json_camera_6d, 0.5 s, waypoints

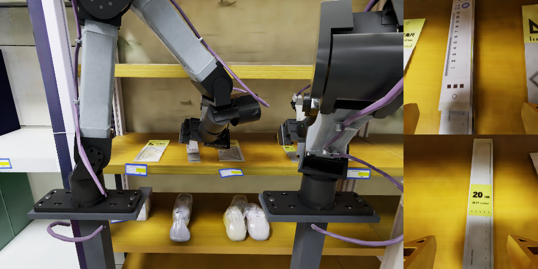R 272 18 681, 0 32 95, 100 2 0, 56. L 0 24 680, -21 37 90, 97 16 16, 82. Camera 282, 0 -95 -31
{"right": {"position": [0.272, 0.018, 0.681], "rotation": [0.017, -0.946, 0.323, 1.000, 0.017, -0.003], "gripper": 0.056}, "left": {"position": [0.000, 0.024, 0.680], "rotation": [0.084, -0.914, 0.398, 0.974, 0.159, 0.160], "gripper": 0.082}}

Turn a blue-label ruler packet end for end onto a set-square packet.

{"right": {"position": [0.279, 0.034, 0.687], "rotation": [0.057, -0.940, 0.337, 0.996, 0.028, -0.090], "gripper": 0.057}, "left": {"position": [-0.009, 0.012, 0.703], "rotation": [0.090, -0.928, 0.361, 0.973, 0.159, 0.166], "gripper": 0.082}}
